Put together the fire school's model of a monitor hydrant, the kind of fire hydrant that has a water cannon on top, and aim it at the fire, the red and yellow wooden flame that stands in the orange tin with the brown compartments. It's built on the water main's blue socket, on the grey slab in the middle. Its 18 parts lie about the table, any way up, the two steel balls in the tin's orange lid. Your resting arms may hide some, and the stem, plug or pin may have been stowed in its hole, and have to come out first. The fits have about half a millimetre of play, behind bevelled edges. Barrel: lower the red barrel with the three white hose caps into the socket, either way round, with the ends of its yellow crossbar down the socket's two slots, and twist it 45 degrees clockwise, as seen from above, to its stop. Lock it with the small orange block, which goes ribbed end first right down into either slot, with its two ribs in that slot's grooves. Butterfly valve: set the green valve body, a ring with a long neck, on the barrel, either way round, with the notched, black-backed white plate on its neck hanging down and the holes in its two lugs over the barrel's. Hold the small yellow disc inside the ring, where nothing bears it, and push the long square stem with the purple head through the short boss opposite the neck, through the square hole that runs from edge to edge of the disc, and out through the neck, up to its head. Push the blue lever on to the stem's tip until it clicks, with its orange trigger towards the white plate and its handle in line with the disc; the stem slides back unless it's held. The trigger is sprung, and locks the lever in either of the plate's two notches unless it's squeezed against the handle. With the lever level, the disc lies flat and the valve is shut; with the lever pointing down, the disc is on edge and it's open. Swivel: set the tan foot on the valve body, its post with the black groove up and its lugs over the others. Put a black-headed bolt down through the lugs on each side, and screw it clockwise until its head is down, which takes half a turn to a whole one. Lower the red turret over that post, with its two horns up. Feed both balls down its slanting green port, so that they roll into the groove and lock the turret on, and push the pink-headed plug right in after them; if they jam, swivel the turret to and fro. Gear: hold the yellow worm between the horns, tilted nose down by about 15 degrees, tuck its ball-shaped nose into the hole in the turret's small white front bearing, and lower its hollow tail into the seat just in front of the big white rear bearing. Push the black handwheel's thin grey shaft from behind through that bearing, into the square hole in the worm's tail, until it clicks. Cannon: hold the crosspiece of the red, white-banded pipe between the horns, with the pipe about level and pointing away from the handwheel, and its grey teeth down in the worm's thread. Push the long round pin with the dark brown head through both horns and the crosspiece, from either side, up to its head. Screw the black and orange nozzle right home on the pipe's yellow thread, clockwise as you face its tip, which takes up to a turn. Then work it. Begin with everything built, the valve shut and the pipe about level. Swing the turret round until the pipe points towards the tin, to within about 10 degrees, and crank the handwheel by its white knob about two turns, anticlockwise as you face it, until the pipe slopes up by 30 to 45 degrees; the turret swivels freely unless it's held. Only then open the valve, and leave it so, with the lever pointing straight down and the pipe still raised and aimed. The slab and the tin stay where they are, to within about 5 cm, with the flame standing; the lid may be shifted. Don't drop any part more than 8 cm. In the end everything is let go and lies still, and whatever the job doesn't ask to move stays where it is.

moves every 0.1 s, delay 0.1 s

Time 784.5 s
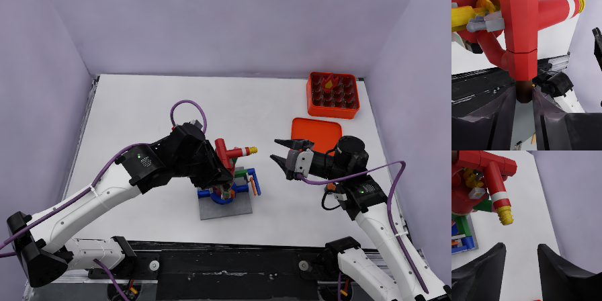C559 R533671355411518541521436574033 L504679338559571538570431519017

R518487509476518509500
R518489510476519510500
R517490510476519511500
R517490511476519511500
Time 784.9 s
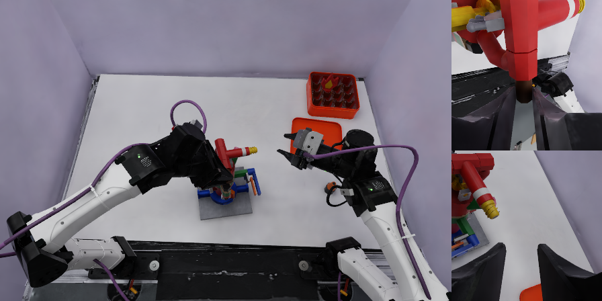C559 R538668357416520551537452580033 L504679338559571538570431519017

R517489511477519512500
R517488512478519512500
R517489511479519513500
R517488511480520514500
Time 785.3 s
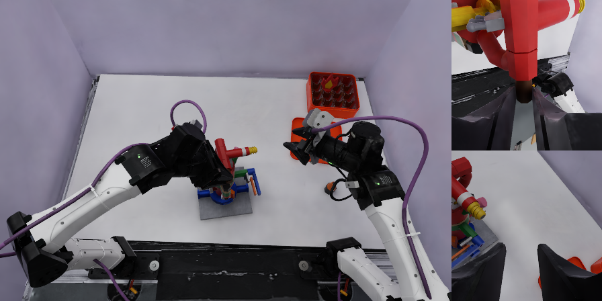C559 R543665360424524560555473579033 L504679338559571538570431519017

R517488511480520514500
R516487511481521515500
R516486511482521515500
R515485511485519514500
